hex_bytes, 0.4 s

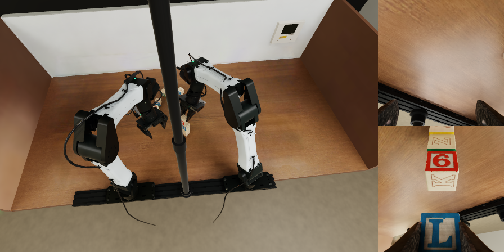R -26 718 475, -32 86 -38, 77 1 -63, 30. L -148 724 407, 18 96 -20, 73 0 68, 70. Camera 865, -1 86 51, 100 1 0

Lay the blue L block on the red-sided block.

8A07EE872800800800CFF8008008008008008004CA
